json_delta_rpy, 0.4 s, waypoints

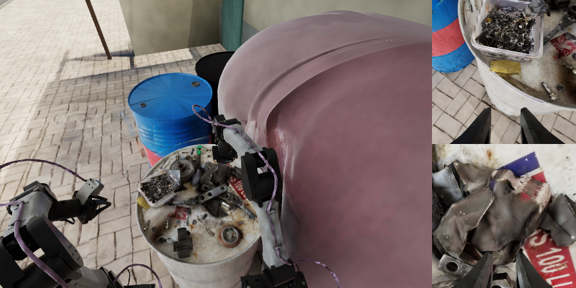R 465 -123 103, 16 5 -99, 5 -100 -4, 17. L 267 316 162, 51 -54 -67, -69 -72 6, 23. Camera -128 -63 834, 70 -4 -72, -7 -100 -2

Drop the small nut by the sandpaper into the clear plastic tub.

{"right": {"position": {"x": 19.4, "y": -86.9, "z": 13.9}, "rotation": {"roll": -0.6, "pitch": 1.5, "yaw": -9.7}, "grip": 0.20}, "left": {"position": {"x": -0.1, "y": 0.2, "z": -0.1}, "rotation": {"roll": -0.1, "pitch": 0.1, "yaw": 0.1}, "grip": 0.25}}
